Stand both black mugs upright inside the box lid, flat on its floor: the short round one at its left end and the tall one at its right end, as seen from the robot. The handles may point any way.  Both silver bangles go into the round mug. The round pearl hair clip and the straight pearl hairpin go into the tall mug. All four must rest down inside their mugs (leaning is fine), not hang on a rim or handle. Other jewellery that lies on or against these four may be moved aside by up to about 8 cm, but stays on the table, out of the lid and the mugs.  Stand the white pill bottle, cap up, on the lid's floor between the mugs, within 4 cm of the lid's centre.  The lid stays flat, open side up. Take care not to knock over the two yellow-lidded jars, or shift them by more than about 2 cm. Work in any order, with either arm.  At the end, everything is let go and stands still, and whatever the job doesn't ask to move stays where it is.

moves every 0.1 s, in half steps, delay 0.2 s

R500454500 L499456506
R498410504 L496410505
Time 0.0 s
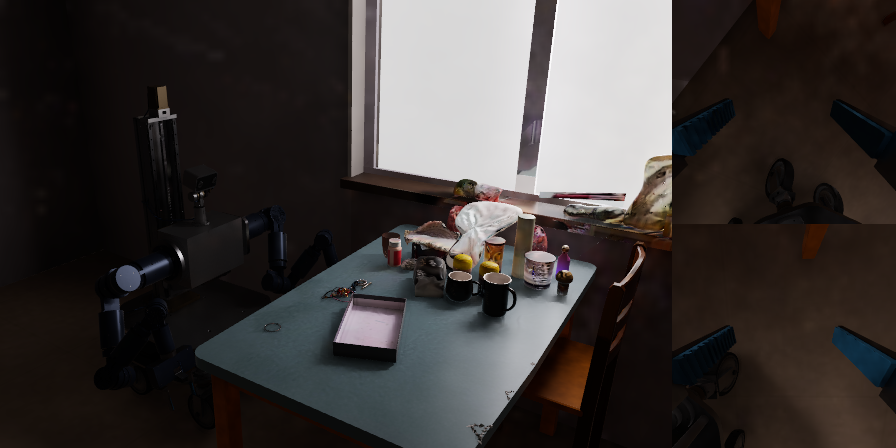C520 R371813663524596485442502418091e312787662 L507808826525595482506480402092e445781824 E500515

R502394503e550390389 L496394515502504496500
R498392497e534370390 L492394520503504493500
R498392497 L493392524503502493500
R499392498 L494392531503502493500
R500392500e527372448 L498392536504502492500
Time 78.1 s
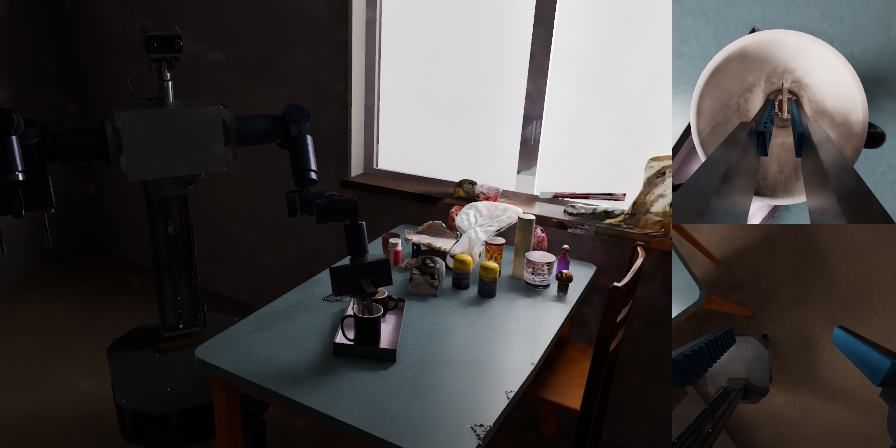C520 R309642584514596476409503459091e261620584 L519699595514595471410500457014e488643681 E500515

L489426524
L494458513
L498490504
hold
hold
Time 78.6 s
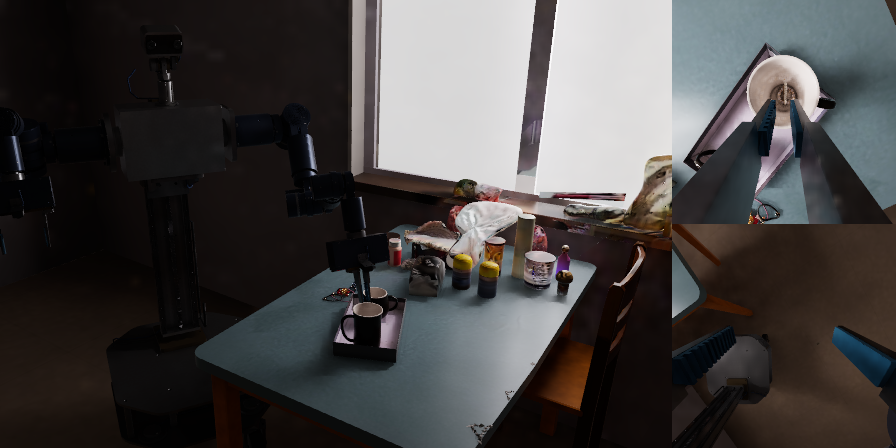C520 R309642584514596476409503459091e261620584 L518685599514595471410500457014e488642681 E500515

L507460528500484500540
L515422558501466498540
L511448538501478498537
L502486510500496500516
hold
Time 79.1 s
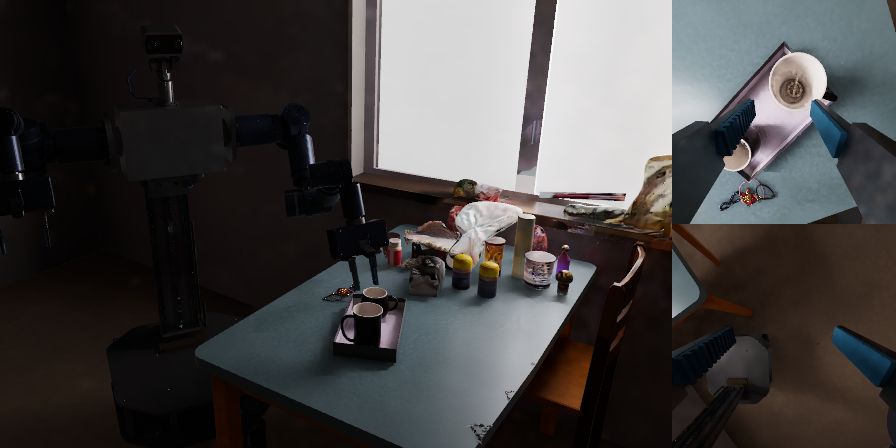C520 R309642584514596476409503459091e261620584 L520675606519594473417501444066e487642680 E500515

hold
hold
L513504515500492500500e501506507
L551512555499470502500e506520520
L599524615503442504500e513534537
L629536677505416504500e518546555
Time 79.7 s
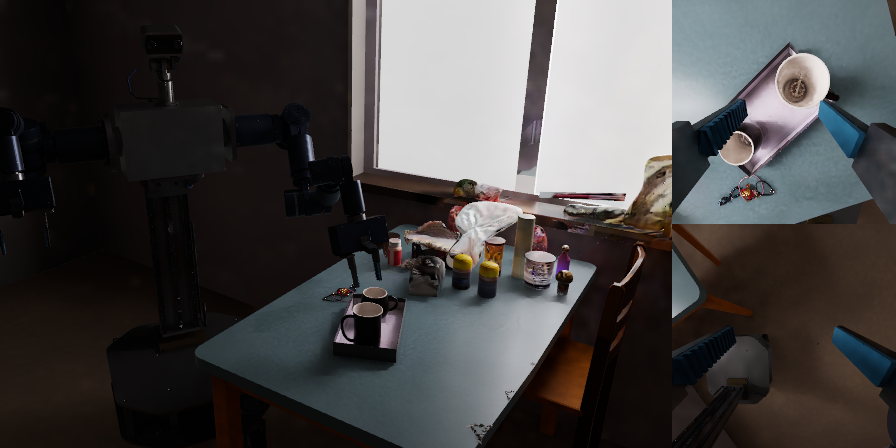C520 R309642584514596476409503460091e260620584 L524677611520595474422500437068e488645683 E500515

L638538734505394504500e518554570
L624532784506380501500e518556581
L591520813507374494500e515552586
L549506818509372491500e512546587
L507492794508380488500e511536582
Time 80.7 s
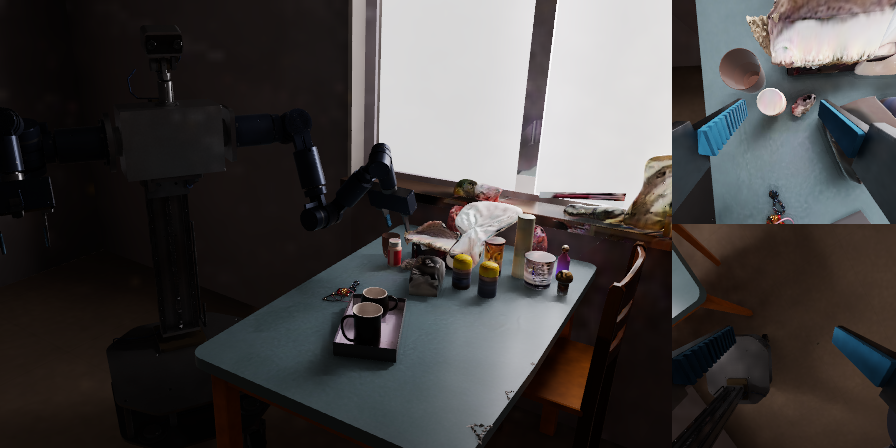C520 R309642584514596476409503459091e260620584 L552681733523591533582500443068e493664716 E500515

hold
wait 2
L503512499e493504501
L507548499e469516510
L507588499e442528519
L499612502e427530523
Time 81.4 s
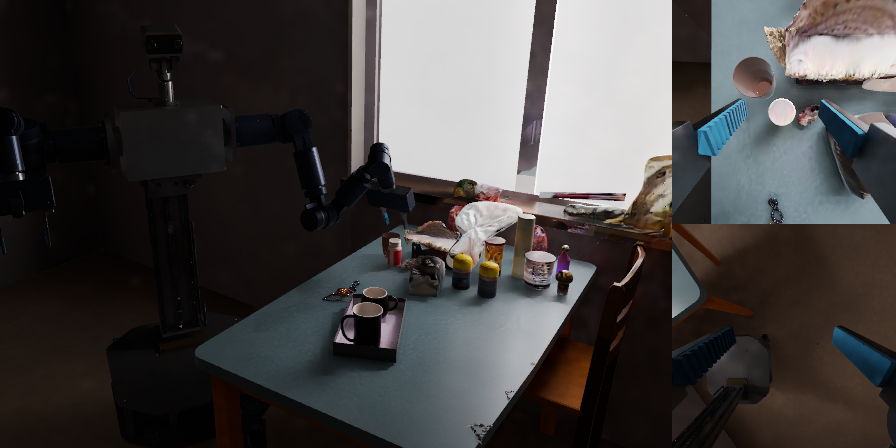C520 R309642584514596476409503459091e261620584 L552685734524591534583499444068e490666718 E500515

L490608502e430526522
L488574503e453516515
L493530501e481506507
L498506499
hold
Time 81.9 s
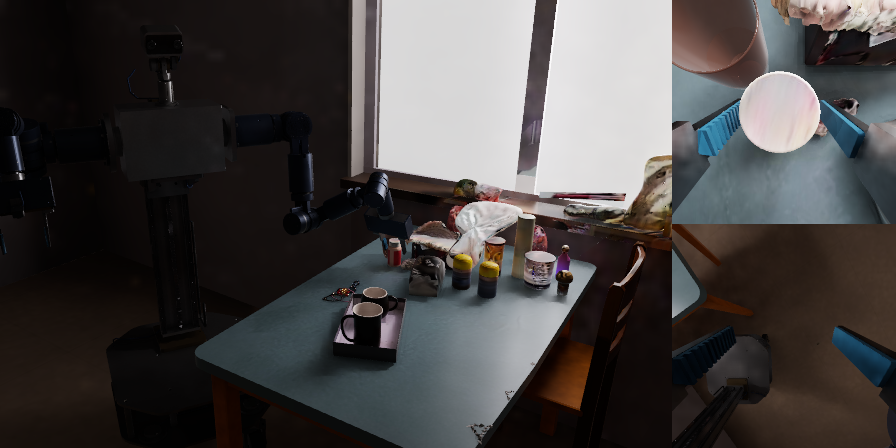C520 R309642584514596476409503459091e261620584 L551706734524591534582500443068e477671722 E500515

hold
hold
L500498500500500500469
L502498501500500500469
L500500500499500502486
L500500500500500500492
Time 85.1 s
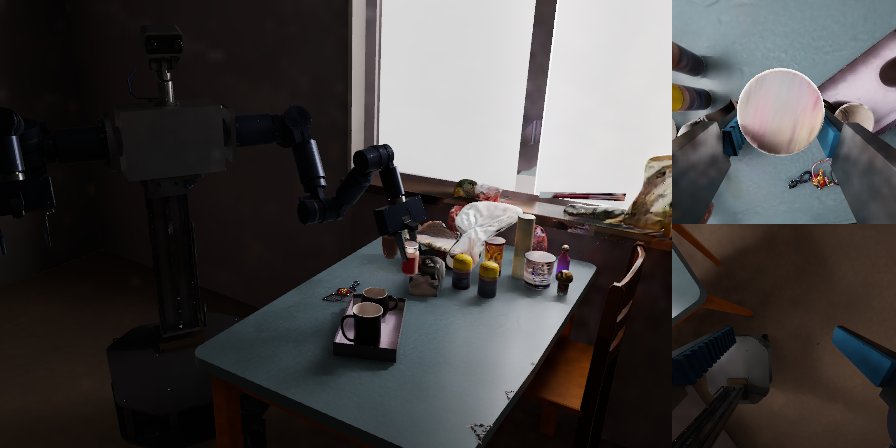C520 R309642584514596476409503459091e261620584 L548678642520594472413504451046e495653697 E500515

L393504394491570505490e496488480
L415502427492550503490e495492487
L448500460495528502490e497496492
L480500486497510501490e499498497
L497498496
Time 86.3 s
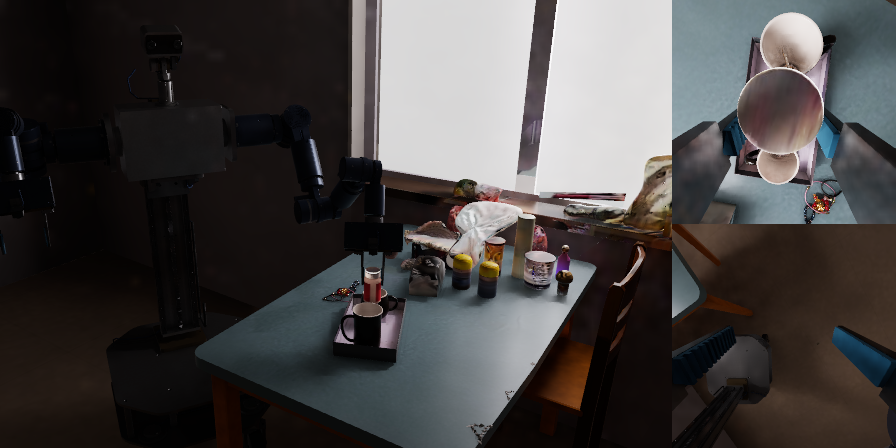C520 R309642584514596476409503459091e261620584 L524693615497591459400500508046e493654695 E500515

L498560508e491518520
L499512502
hold
hold
hold
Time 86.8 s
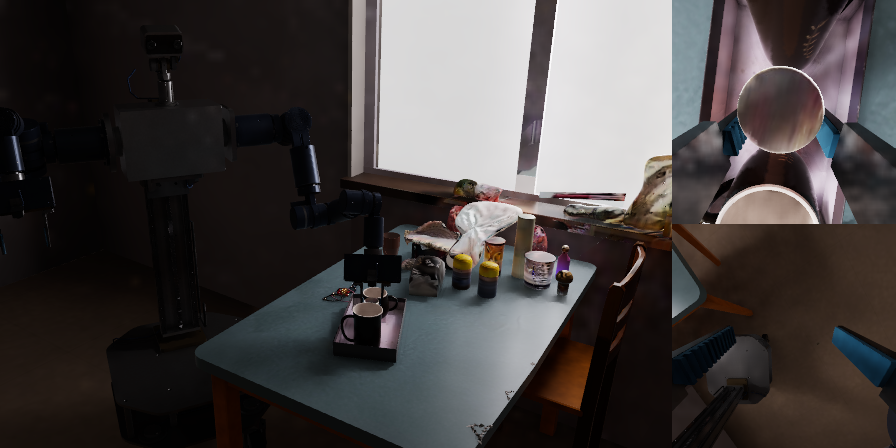C520 R309642584514596476409503459091e261620584 L523705617497591460400500508046e490659701 E500515

L500498500500500500523
L500498500500500500523
L500468500500500500510
L498436499
L501424498
L501426498
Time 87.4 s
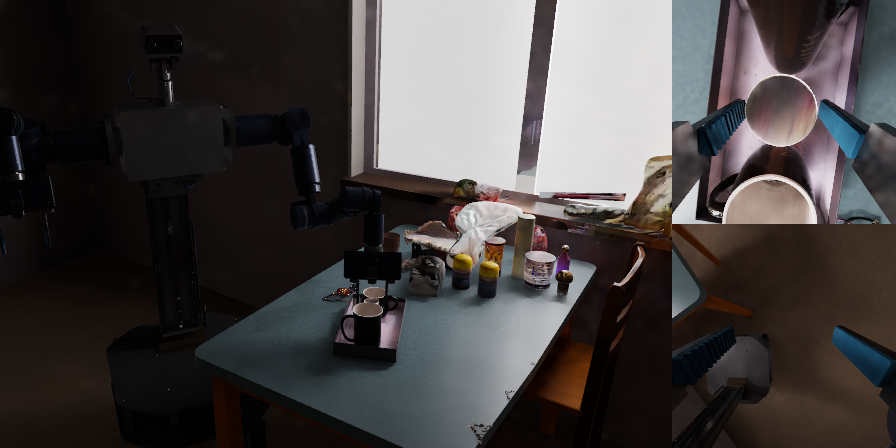C520 R309642584514596476409503459091e261620584 L523697617497591460400500507069e491657698 E500515

L501408498
L500390500
L500432500
L501480498
hold
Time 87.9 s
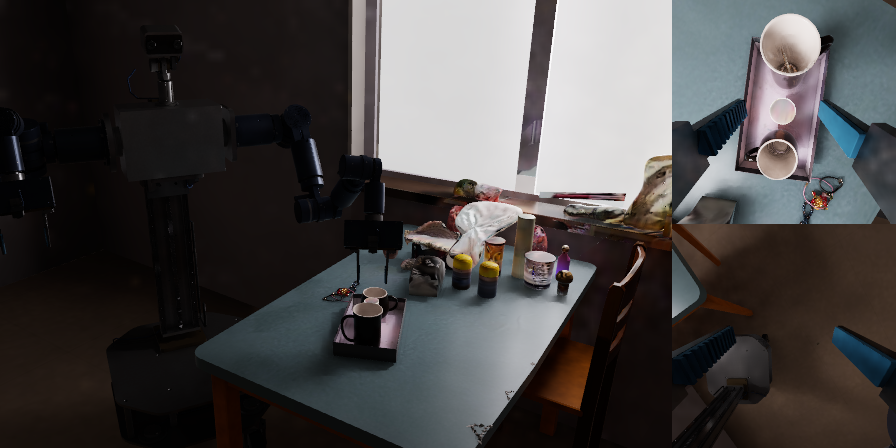C520 R309642584514596476409503459091e261620584 L523677616497591459400500507069e494651692 E500515

hold
hold
hold
hold
hold
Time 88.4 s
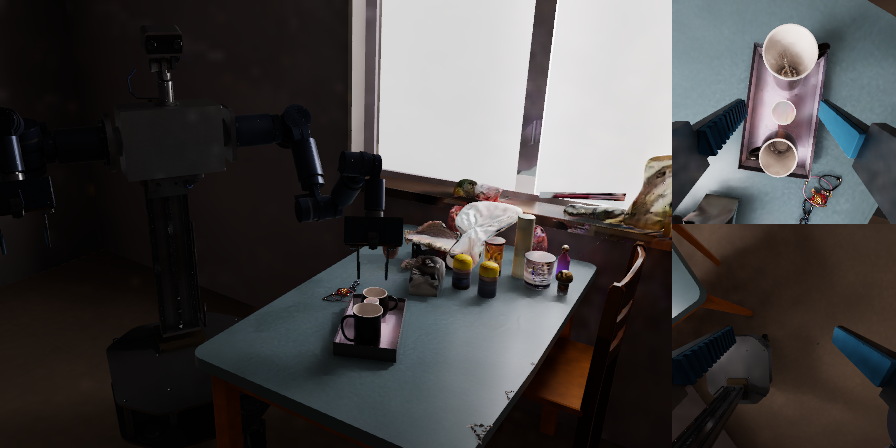C520 R309642584514596476409503459091e261620584 L523677616497591459400500507069e494650691 E500515

hold
hold
hold
hold
hold
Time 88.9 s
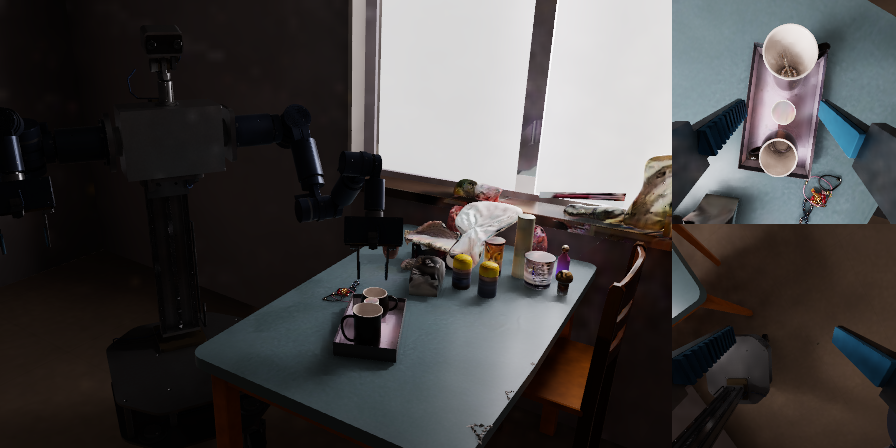C520 R309642584514596476409503459091e261620584 L523677616497591459400500507069e494650691 E500515

hold
hold
hold
hold
hold
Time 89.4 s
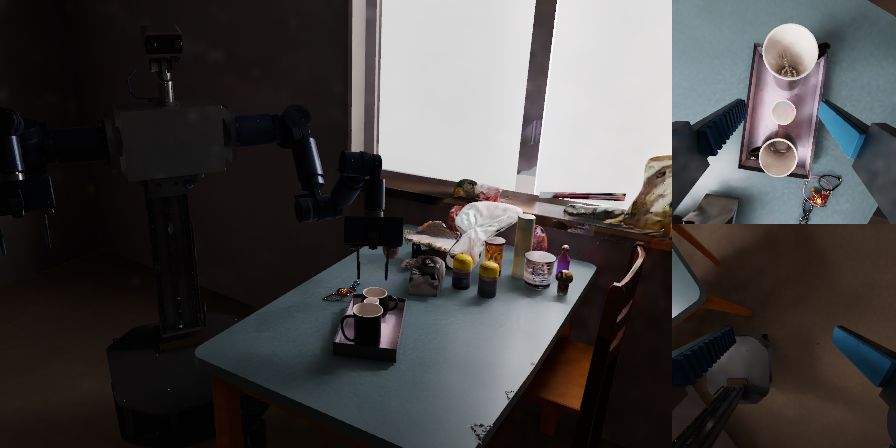C520 R309642584514596476409503459091e261620584 L523677616497591459400500507069e494650691 E500515

done
